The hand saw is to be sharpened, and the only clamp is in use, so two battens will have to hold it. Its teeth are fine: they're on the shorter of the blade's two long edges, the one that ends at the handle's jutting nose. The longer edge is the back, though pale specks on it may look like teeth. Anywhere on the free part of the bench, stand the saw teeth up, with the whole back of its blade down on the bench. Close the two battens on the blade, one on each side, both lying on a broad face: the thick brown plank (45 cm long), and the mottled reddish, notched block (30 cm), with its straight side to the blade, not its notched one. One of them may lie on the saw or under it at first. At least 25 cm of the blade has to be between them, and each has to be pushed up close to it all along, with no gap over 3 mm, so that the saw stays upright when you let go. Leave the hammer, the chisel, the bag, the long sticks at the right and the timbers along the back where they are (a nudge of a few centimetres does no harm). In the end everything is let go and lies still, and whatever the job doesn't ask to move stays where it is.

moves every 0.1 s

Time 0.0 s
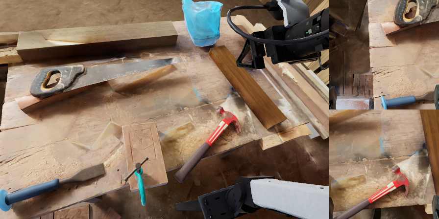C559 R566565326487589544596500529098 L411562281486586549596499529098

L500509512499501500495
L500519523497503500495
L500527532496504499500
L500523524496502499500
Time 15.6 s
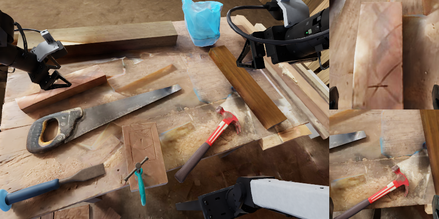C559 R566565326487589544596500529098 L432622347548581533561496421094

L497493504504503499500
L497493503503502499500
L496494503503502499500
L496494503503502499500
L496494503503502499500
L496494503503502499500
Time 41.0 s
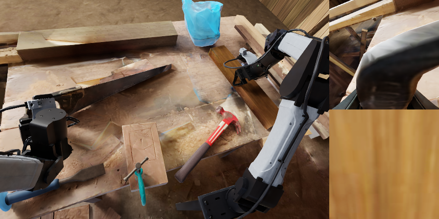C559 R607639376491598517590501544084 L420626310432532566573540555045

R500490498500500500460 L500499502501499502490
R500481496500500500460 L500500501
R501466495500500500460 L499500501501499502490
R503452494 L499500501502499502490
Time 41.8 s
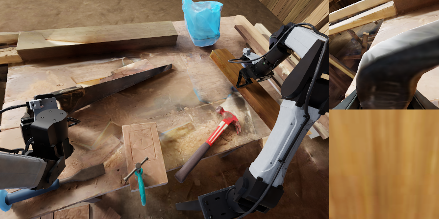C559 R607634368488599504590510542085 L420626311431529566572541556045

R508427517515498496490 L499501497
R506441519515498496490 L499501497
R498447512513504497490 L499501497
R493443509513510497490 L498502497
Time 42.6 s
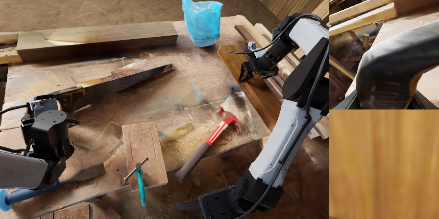C559 R605626368493600504597506523085 L420626311431527567571541557044

R466437510516521496490 L499504497
R467441508515522496490 L499504497
R469444506514523496490 L499504497
R471445506513524496490 L499504497
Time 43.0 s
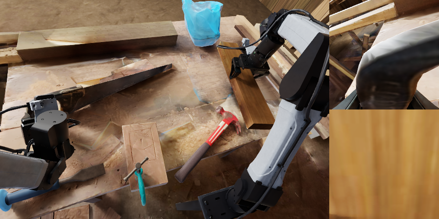C559 R596624367497600506600503506085 L420626311431527567571541557044

R471445507514524496490 L499504497
R471444508515523496490 L499504497
R471444508515523496490 L499504497
R471444508515523496490 L499504497
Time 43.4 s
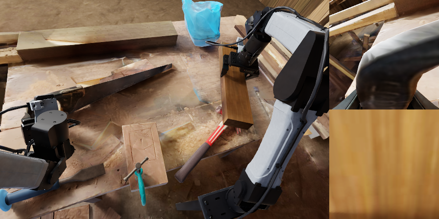C559 R587624367501600505599500485085 L420626311431527567571541557044

R471445508515523496490 L499504497
R471446507515523496490 L499504497
R470447507515523497490 L499504498
R468448507515522497490 L499504498
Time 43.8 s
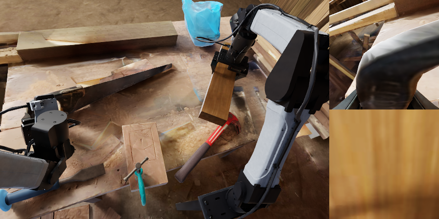C559 R578624367506600505594496465085 L420626311431527567571540557044

R467449508515522497490 L499503498
R466449509515522497490 L499503498
R466450512515522497490 L499503498
R466452516516522497490 L499503498
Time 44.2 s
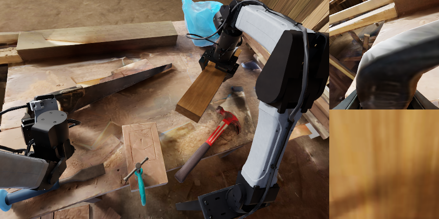C559 R566621365511599503584493446085 L420626311431527567571540558044

R466457518515522498490 L499503498
R466466516513522498490 L499503498
R463471511511521498490 L499503498
R460471509511519498490 L499502498
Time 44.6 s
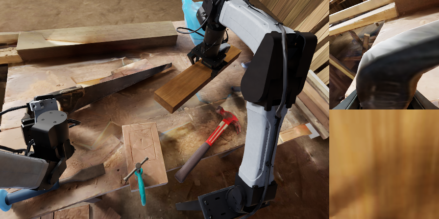C559 R555621366514599502572491431085 L420626311431527567571540558044

R456469507512516498490 L499502499
R454467506514513499490 L499502499
R464466506513510499490 L499502499
R465467503512507499490 L499502499
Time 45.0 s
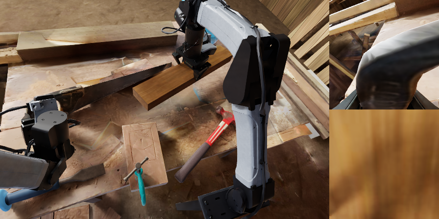C559 R541622364516599502564491424085 L420626311431527567571540558044

R464469501512506499490 L499502499
R466469502512505500490 L499502499
R461469498512504500490 L499502499
R459470495511503501490 L499502499
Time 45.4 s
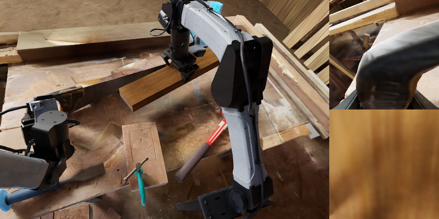C559 R531623361518598502561490422085 L420626311431527567571540558044

R464469496511503501490 L499502499
R463470492511503501490 L499502499
R462471490511502501490 L499502499
R467470491511502501490 L499502499
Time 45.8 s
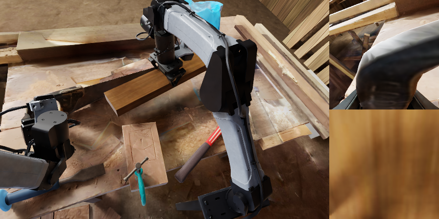C559 R521624357519598502560490421085 L420626311431527567571540558044

R465472489511501502490 L499502499
R464473488511501502490 L499502499
R472473492510501502490 L499502499
R475479494510501502490 L499502499
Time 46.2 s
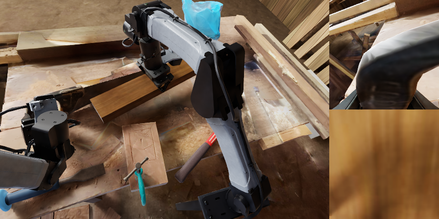C559 R510625350520598503560490421085 L420626311430527567571540558044

R478484497510501502490 L499502499
R485490501509501502490 L499502499
R491496502508500501490 L499502499
R496500503507499501490 L499502499
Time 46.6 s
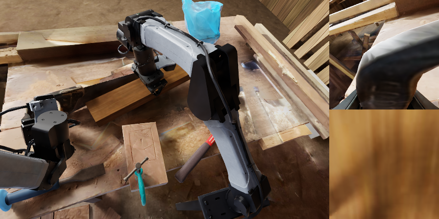C559 R507631349518598505560493420085 L420626311430527567571540558044

R498500504507499501490 L499502499
R497498505507499501490 L499502499
R496495507508499501490 L499502499
R496497508508499501490 L499502499
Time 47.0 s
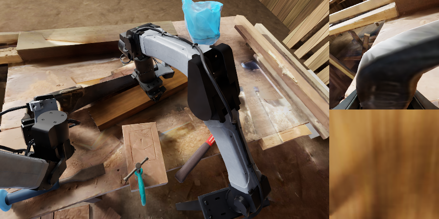C559 R507638348518598504560492420085 L420626311430527567571540558044

R498503508508499500490 L499502499
R498502507507499499490 L499502499
R498501507506499498490 L499502499
R498501507506499498490 L499502499
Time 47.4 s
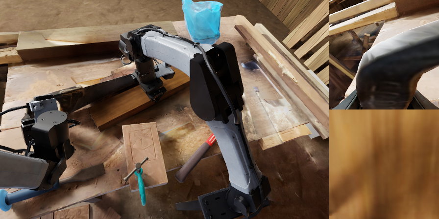C559 R507639348516598506560495420085 L420626311430527567571540558044

R498501507506499498490 L499502499
R498501507506499498514 L499502499
R498501507506499498514 L499502499
R498501507506499498512 L499502499
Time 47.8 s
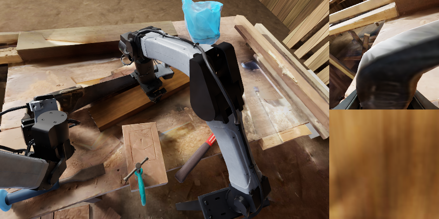C559 R506640349516598508560497420097 L420626311430527567571540558044

R500497502503499497500 L499502499
R499497501503499498500 L499502499
R499497501502499498500 L499502499
R498492501508499502500 L499502499
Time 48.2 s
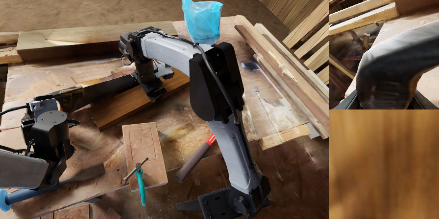C559 R506641350516598510560498420097 L420626311430527567571540558044

R497487500514499506500 L499502499
R498478499518499510500 L499502499
R500500500500500500500 L500500500500500500490
R500500500500500500500
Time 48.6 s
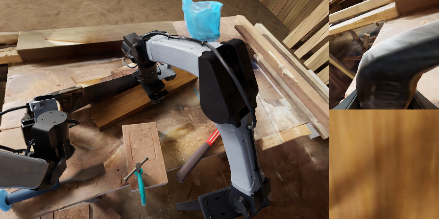C559 R507640349513598514560504420098 L420626311430527567571540558044

R494508505
R495502502502499502500
R497499500
R497499500
R497487500
R496476500
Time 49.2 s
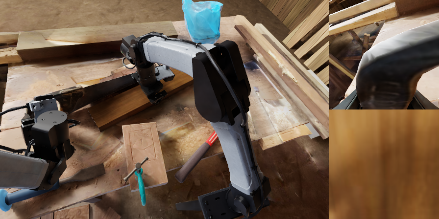C559 R507642349514598513560502420098 L420626311430527567571540558044

R495467498504499504500
R491460501508499507500
R491457496512498511500
R490454494516498514500
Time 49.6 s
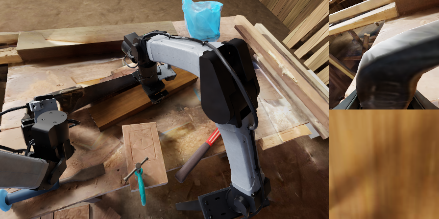C559 R507637349509598518560509420098 L420626311430527567571539558044

R494458490517498516500
R495465487516497517500
R497473484515497517493
R498478484515496517493
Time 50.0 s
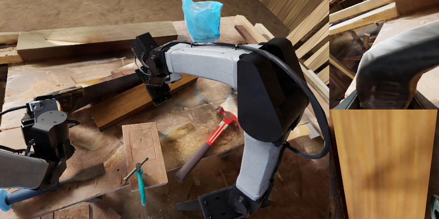C559 R507632347493594533557532424095 L420626311430527567571539558044

R499480485515495517493
R500480486514495517500
R501481487514494517493
R502483488515494517494
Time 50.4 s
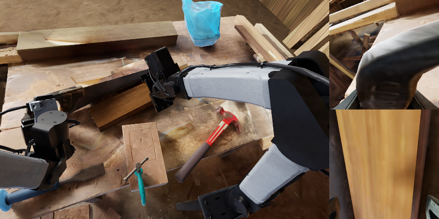C559 R507631343473584548550554432086 L420626311430527567571539558044

R503487488515493516488
R505490489515493516490
R504493489514493514485
R503494490512493512490
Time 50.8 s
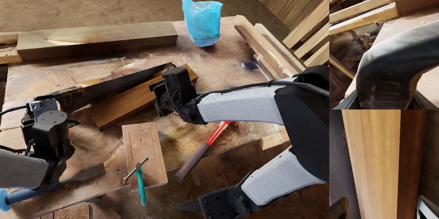C559 R510632340455566560539575447066 L420626311430527566571539558044

R502493492510493510495
R501492493510493510490
R500493493510493510490
R500498492509494509495
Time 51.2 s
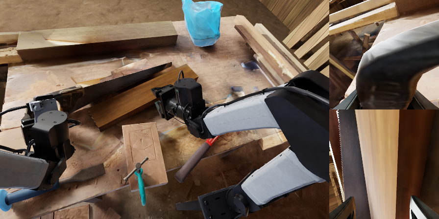C559 R511630339445553565531585457055 L420626311430527566571539558044

R500504493505495505500
R500505494502496501500
R498499497501497500500
R497495500502497500500
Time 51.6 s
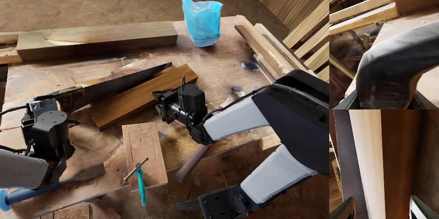C559 R511632337441549565528587460054 L420626311430527566571539558044

R497495500502498500500
R498495501502498500500
R498495501502498500500
R498495501502498500500
R498495500502498500500
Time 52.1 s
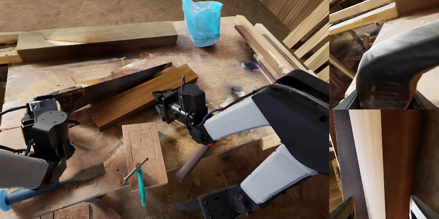C559 R511632337441549564528587460054 L420626311430527566571539558044

R497495500503498500500
R498495501503498500500
R498496500
R498496500
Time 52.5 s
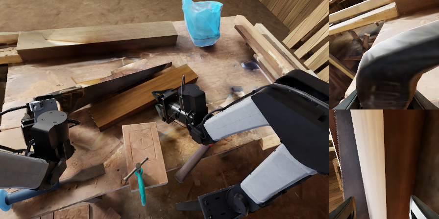C559 R511632337441548565528588461054 L420626311430527566571539558044

R498496500
R498496500
R496496503 L500500500499500501490
R494496506 L500501500498500502490
R490494510 L500501500498500503490
R487490515503498500500 L500501500497500504490
R483487521503498501500 L500502500497500504490
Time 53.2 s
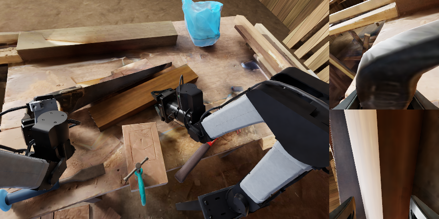C559 R510633339441550564529587459054 L420626311430527566571540559044

R481487522504498501500 L500502500497500504490
R481487523504499501500 L500502500497500503490
R480487525504499501500 L500502500496500503490
R482487521504499501500 L500501500497500503490
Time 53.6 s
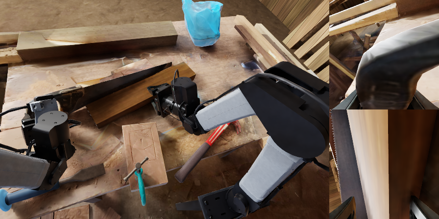C559 R507633343441550564529587459054 L420626311430526566570540559044

R483488520504498501500 L500501500497501503490
R483487519504498501500 L500501500497501503490
R483488518504498501500 L500501500497500503490
R485488517504499501500 L500502500496500503490
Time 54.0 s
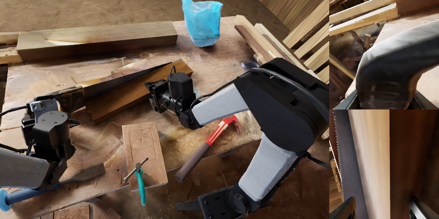C559 R504633347441550563529587459054 L420626311430526566570540559044

R486489515504499501500 L500501500497501503490
R488489513504499501500 L500501500497501503490
R500500500500500500500 L500500500500500500490
R500500500 L500500500
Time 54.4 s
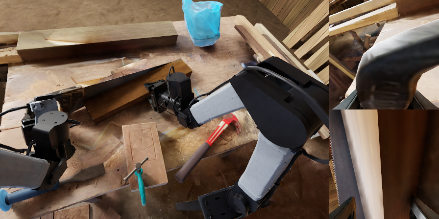C559 R503634348441551563530586458054 L420626311430526566570540559044

R502501496
R499496501
R499495502
R499495501
R499495501
R499492501 L501499501498500503490
R499489501502500501500 L501500501496500506490
R499485500503499501500 L502500502494500509490
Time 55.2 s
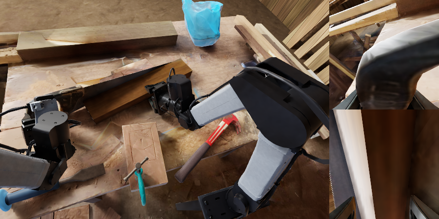C559 R504636346442552562530585457054 L420626311430526566570540559044

R499482500504499502500 L502500502492500512490
R498481501504499502500 L501501502491500511490
R498478501505499502500 L501501502491500509490
R498475501506499502500 L501501502492501508490
